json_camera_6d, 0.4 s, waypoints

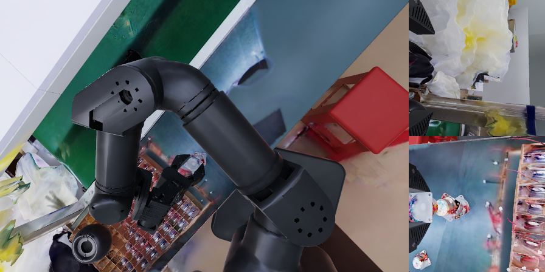R -35 87 743, 34 -29 89, -82 -56 13, 44. L -429 555 709, -80 -46 38, 47 -88 -8, 108. Camera 853, -17 2 -99
{"right": {"position": [-0.035, 0.087, 0.743], "rotation": [-0.462, 0.776, 0.430, -0.817, -0.561, 0.133], "gripper": 0.044}, "left": {"position": [-0.429, 0.555, 0.709], "rotation": [-0.376, -0.111, -0.920, 0.467, -0.881, -0.084], "gripper": 0.108}}

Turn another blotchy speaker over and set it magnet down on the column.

{"right": {"position": [-0.034, 0.086, 0.747], "rotation": [-0.463, 0.774, 0.432, -0.817, -0.561, 0.130], "gripper": 0.000}, "left": {"position": [-0.429, 0.555, 0.709], "rotation": [-0.376, -0.111, -0.920, 0.467, -0.881, -0.084], "gripper": 0.108}}
